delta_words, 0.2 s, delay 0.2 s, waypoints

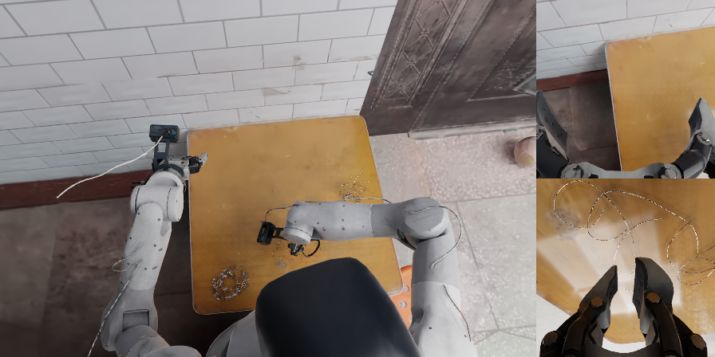R 72 1258 314, 0 100 0, 29 0 96, 14. L -247 942 492, 3 58 81, 100 0 -3, 126. Camera 1300, -2 91 40, 100 2 0

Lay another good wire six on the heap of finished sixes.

R right 10 away 4 tipaway 0 open 1 L open 1
